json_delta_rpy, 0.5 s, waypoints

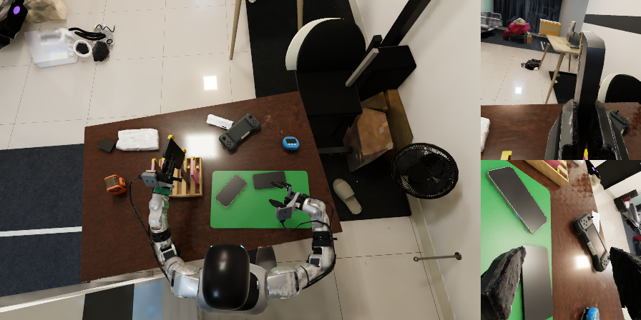R 305 -145 166, 43 81 -39, 72 -6 69, 74. L 409 234 273, 97 -19 14, -21 -97 13, 10. Camera 73 -29 1151, 35 1 -94, 0 -100 -1

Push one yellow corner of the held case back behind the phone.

{"right": {"position": {"x": -14.0, "y": 38.7, "z": 28.7}, "rotation": {"roll": 15.0, "pitch": 4.6, "yaw": 12.5}, "grip": 0.97}, "left": {"position": {"x": -39.4, "y": -70.7, "z": 11.1}, "rotation": {"roll": -18.7, "pitch": 10.9, "yaw": -30.8}, "grip": 0.00}}
